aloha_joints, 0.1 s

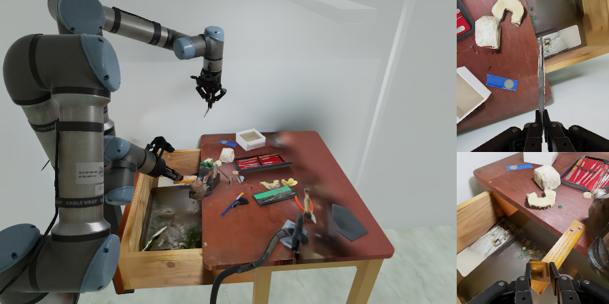R joints -7 -122 -137 25 62 32, 324 178 27, 53 47 -71, 66 -75 0, 27. L joints -61 -94 -109 -67 99 138, 473 466 183, -7 13 -99, -94 31 10, 6. Camera 386 -820 742, 11 84 -53, 99 -12 1
[-1.056, -1.635, -1.906, -1.161, 1.721, 2.409, 0.07, -0.124, -2.121, -2.395, 0.444, 1.088, 0.551, 0.31]

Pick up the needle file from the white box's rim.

[-1.049, -1.648, -1.970, -1.094, 1.702, 2.153, 0.00, -0.124, -2.121, -2.395, 0.444, 1.088, 0.551, 0.00]
